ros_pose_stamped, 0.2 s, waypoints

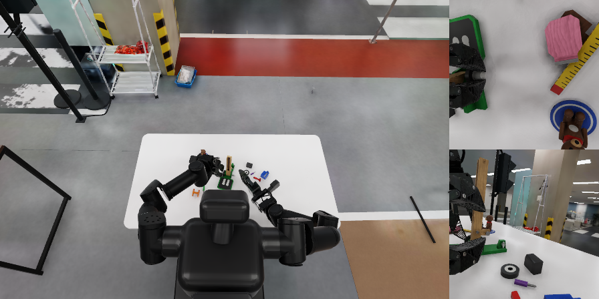R 487 -92 87, 82 55 -15, -3 -22 -97, 47. L 519 12 24, 19 -33 -92, 92 -26 28, 14. Camera -189 -4 1384, 54 0 -84, 1 -100 1
right_pose: {position: {x: 0.4874, y: -0.0924, z: 0.0868}, orientation: {x: -0.698, y: 0.297, z: -0.354, w: 0.548}}
right_gripper: {position: 0.0466}
left_pose: {position: {x: 0.5190, y: 0.0116, z: 0.0243}, orientation: {x: 0.792, y: 0.579, z: -0.019, w: 0.193}}
left_gripper: {position: 0.0137}

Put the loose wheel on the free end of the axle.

right_pose: {position: {x: 0.4874, y: -0.0968, z: 0.0840}, orientation: {x: -0.662, y: 0.367, z: -0.333, w: 0.563}}
right_gripper: {position: 0.0478}
left_pose: {position: {x: 0.5191, y: 0.0116, z: 0.0243}, orientation: {x: 0.792, y: 0.578, z: -0.020, w: 0.193}}
left_gripper: {position: 0.0000}
